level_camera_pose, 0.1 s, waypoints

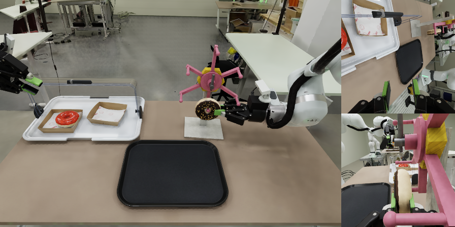R 180 440 585, -100 1 8, 8 0 100, 25. L -422 327 543, 81 58 4, 58 -81 -12, 43. Camera 581, 1 62 79, 100 -2 0
R545610396400501508508500600025 L394582386581558504558419488043

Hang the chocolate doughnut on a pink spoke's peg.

R545611399400500508508500600000 L394582386581558503558419488043
